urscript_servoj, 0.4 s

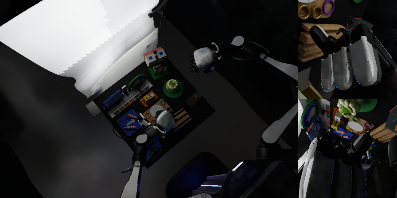R joints -14 -39 81 -99 56 28, 407 -290 161, -43 44 -79, -71 -70 0, 23, tips 40 96 67, 43 47 72, 23 74 5, 38 72 -9, 49 71 -26. L joints 30 -65 61 87 -33 30, 372 29 55, -12 -6 -99, -2 -100 6, 35, tips 33 -103 75, 34 -41 77, 17 -76 7, 31 -76 -4, 42 -79 -24. Camera 215 248 1392, 21 -19 -96, -68 -74 0
servoj([-0.2522, -0.6816, 1.4080, -1.7253, 0.9709, 0.4898]) # right
rq_move(192) # right
set_thumb([0.040, 0.096, 0.067]) # right
set_index([0.043, 0.047, 0.072]) # right
set_middle([0.023, 0.074, 0.005]) # right
set_ring([0.038, 0.072, -0.009]) # right
set_little([0.049, 0.071, -0.026]) # right
servoj([0.5222, -1.1304, 1.0656, 1.5130, -0.5679, 0.5226]) # left
rq_move(159) # left
set_thumb([0.033, -0.103, 0.075]) # left
set_index([0.034, -0.041, 0.077]) # left
set_middle([0.017, -0.076, 0.007]) # left
set_ring([0.031, -0.076, -0.004]) # left
set_little([0.042, -0.079, -0.024]) # left

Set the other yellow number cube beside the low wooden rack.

rq_move(178) # right
set_thumb([0.041, 0.095, 0.067]) # right
set_index([0.043, 0.048, 0.072]) # right
servoj([0.4194, -1.2473, 1.2713, 1.6065, -0.6861, 0.4280]) # left
rq_move(145) # left
